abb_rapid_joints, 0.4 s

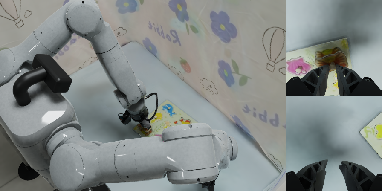R joints 47 -50 -92 -105 6 -22 27, 356 -360 74, 0 1 -100, 62 79 0, 27. L joints -33 -101 59 -107 -11 2 -25, 354 -16 44, 22 -4 -97, 15 99 -1, 11. Camera -77 -540 1112, 39 48 -79, 77 -63 0
T_ROB_R: MoveAbsJ [46.9,-49.6,-92.2,-104.6,6.2,-22.4,27.3], vmax, fine, tool0;
T_ROB_R: g_MoveTo 26.7;
T_ROB_L: MoveAbsJ [-33.4,-100.7,58.6,-107.1,-10.6,1.5,-24.6], vmax, fine, tool0;
T_ROB_L: g_MoveTo 10.5;

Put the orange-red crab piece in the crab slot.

T_ROB_R: g_MoveTo 26.9;
T_ROB_L: MoveAbsJ [-32.0,-101.0,60.1,-103.5,-3.6,-6.7,-21.5], vmax, fine, tool0;
T_ROB_L: g_MoveTo 0.0;
